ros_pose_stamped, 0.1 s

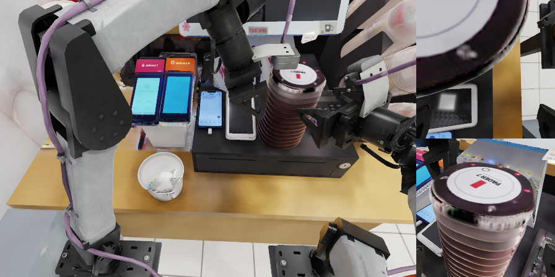R 240 -202 265, 82 50 -28, 54 -84 8, 89. L 268 -84 248, -16 -46 -87, -99 3 16, 89. Camera -83 -1 561, 62 4 -79, 3 -100 -2
right_pose: {position: {x: 0.2400, y: -0.2023, z: 0.2646}, orientation: {x: -0.761, y: -0.246, z: -0.584, w: 0.138}}
right_gripper: {position: 0.0893}
left_pose: {position: {x: 0.2685, y: -0.0843, z: 0.2480}, orientation: {x: 0.687, y: -0.681, z: 0.109, w: 0.228}}
left_gripper: {position: 0.0892}

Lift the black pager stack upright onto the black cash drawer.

right_pose: {position: {x: 0.2272, y: -0.2031, z: 0.2653}, orientation: {x: -0.797, y: -0.169, z: -0.565, w: 0.133}}
right_gripper: {position: 0.0896}
left_pose: {position: {x: 0.2890, y: -0.0666, z: 0.2720}, orientation: {x: 0.711, y: -0.656, z: 0.170, w: 0.188}}
left_gripper: {position: 0.0896}
